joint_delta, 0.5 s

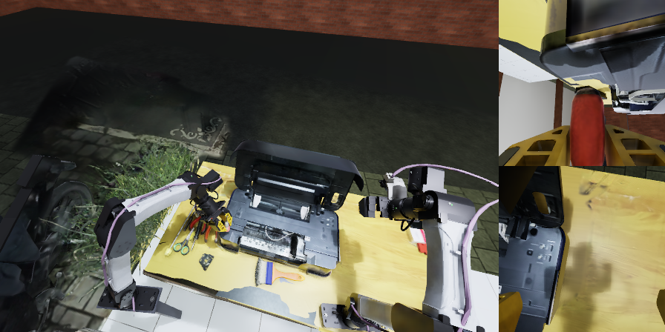R joints -12 76 98 -84 -5 -12, 270 -443 322, 47 -1 -88, 1 -100 2, 94. L joints -37 112 92 -64 47 -99, 239 70 162, -38 -63 -68, 86 -51 -2, 21. Camera -86 -23 904, 65 3 -76, 7 -100 3

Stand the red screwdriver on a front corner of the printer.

L503502486507504503479
